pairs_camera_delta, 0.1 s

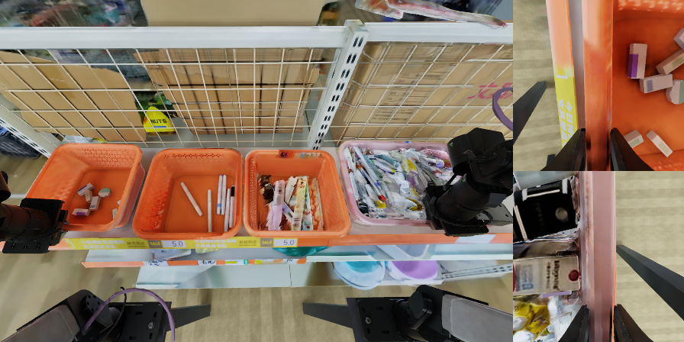R 414 120 474, 25 54 80, -2 83 -56, 15. L -449 131 471, -25 31 92, 2 -95 32, 15. Camera 562, 0 -53 -85

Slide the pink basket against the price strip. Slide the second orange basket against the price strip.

R: position x=-14 y=+7 z=-5 rotation rx=+1.6 ry=-1.1 rz=-2.1 grip=-15 | L: position x=+18 y=+11 z=-8 rotation rx=-1.1 ry=-0.7 rz=-1.2 grip=-15
